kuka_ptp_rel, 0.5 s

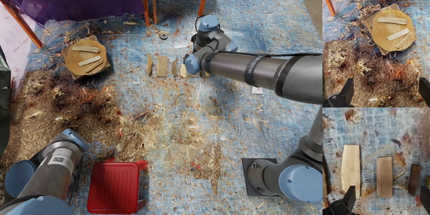R joints -53 -126 -94 -51 90 36, 599 -191 54, -1 -1 -100, -1 -100 1, 87. L joints -44 -54 -111 -85 72 40, 370 542 472, 45 1 -89, 4 -100 1, 87. Camera 73 0 821, 33 1 -95, 2 -100 -1

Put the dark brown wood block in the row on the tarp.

R: PTP_REL {A1 -6.64, A2 14.75, A3 -3.14, A4 -11.52, A5 0.01, A6 -6.64}
R: GRIP(87.4)
L: GRIP(87.6)
